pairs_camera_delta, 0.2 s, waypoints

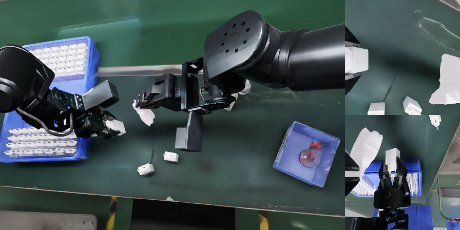R -72 -32 533, -75 15 64, -66 -24 -71, 9. L -177 34 645, 41 22 88, 33 87 -37, 36. Camera 715, -19 -28 -94

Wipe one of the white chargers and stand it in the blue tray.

R: position x=+0 y=+0 z=+0 rotation rx=+0.0 ry=+0.1 rz=+0.0 grip=-9 | L: position x=+14 y=-12 z=-14 rotation rx=+2.7 ry=+8.6 rz=+2.8 grip=-36
